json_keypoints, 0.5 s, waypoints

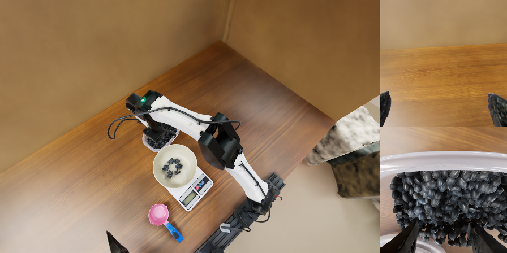R 444 -119 71, 0 0 -100, 22 -98 0, 45. L 244 240 167, 99 -7 -11, -8 -100 -5, 96. Camera 144 -32 766, 33 -28 -90, -64 -77 0
{"right": {"points": [444.5, -119.2, 190.6, 437.3, -86.9, 70.7, 451.6, -150.4, 70.4]}, "left": {"points": [125.2, 248.1, 180.5, 239.7, 181.9, 163.9, 248.6, 297.4, 169.6]}}

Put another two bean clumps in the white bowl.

{"right": {"points": [444.4, -121.1, 176.9, 437.2, -88.2, 57.2, 451.9, -152.5, 56.7]}}
